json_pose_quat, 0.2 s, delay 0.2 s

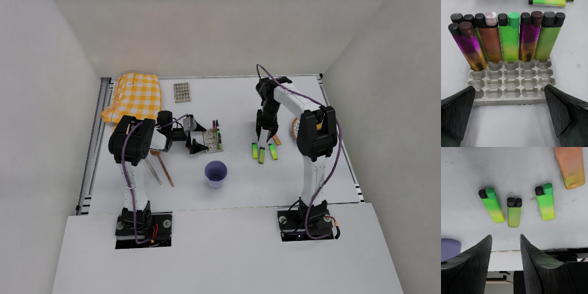R 329 -174 73, -16 6 -98, -19 -98 -3, 33. L 362 74 27, 10 -98 -17, -99 -10 0, 90. Camera -153 38 917, 47 -3 -88, -4 -100 2
{"right": {"position": [0.329, -0.174, 0.073], "rotation": [0.024, -0.992, 0.094, 0.085], "gripper": 0.033}, "left": {"position": [0.362, 0.074, 0.027], "rotation": [0.432, 0.566, -0.513, 0.480], "gripper": 0.090}}

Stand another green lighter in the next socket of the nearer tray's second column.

{"right": {"position": [0.328, -0.181, 0.064], "rotation": [0.011, -0.990, 0.106, 0.092], "gripper": 0.036}, "left": {"position": [0.360, 0.075, 0.018], "rotation": [0.426, 0.579, -0.512, 0.470]}}
